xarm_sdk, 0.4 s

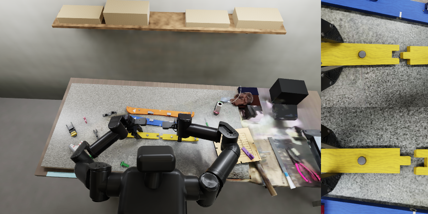R 421 -148 15, -1 -1 -100, 100 -2 -1, 44. L 429 137 18, 0 -34 -94, -100 2 -1, 44. Camera -151 -37 1344, 53 2 -85, 5 -100 0
right.set_servo_cartesian([420.7, -148.4, 14.7, -179.7, 0.4, 89.0])
right.set_gripper_position(362)
left.set_servo_cartesian([428.7, 137.2, 18.3, -179.6, -19.9, -91.4])
left.set_gripper_position(361)

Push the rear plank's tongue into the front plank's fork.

right.set_servo_cartesian([420.8, -142.9, 13.6, -179.7, 0.2, 88.9])
right.set_gripper_position(0)
left.set_servo_cartesian([428.5, 137.1, 18.3, -179.6, -19.9, -91.4])
left.set_gripper_position(0)
